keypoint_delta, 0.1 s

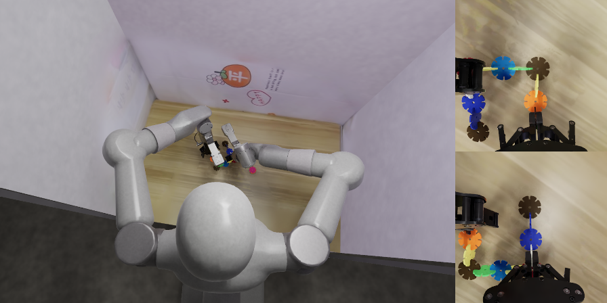R 28 1202 394, -17 93 32, 88 1 47, 1. L -73 1204 401, 10 97 -21, -89 -1 -46, 1. Camera 1261, 0 95 32, 100 0 0

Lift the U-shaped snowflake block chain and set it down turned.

R524501519497500494487500494 L513501495515501503504500503
